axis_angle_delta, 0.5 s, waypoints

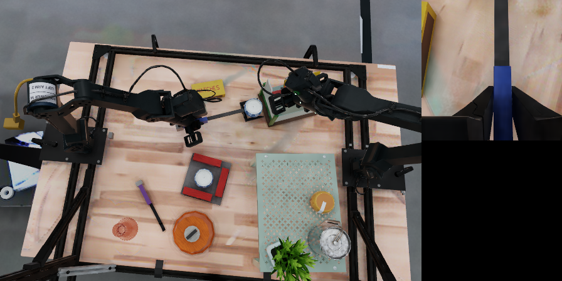R 198 -176 165, 56 32 -77, -50 86 0, 17. L 106 83 54, 17 -50 -85, -94 -34 1, 13. Camera -200 25 1005, 25 2 -97, 9 -100 1

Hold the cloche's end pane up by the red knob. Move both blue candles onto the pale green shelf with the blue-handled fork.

right position: 0.0 0.0 -1.9; rotation: -0.95 -0.30 -0.13 0.1; gripper: 0.5
left position: 0.0 0.0 0.0; gripper: 0.0
